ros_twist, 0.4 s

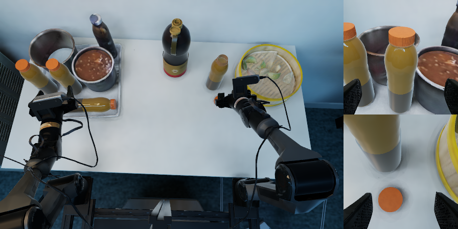R 343 -249 92, 62 8 -78, 14 -99 2, 68. L 299 359 191, 95 19 -26, 20 -98 1, 88. Camera -8 -26 895, 32 -1 -95, 1 -100 1

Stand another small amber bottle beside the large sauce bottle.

right_twist: {linear: {x: -0.001, y: -0.002, z: 0.013}, angular: {x: 0.04, y: 0.00, z: -0.05}}
right_gripper: {position: 0.068}
left_twist: {linear: {x: -0.002, y: -0.001, z: -0.002}, angular: {x: 0.00, y: 0.01, z: 0.00}}
left_gripper: {position: 0.087}
